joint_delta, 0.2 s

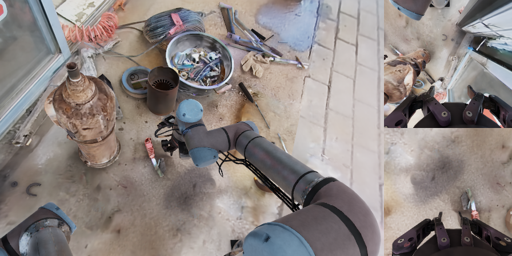R joints 108 -83 122 -128 -90 14, 389 -113 71, -1 0 -100, -8 100 0, 45. L joints -46 -53 -111 -86 71 43, 371 436 414, 47 0 -88, 3 100 1, 88. Camera 3 4 999, 46 -17 -87, -4 -98 17

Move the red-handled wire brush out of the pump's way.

R586579402518500536501
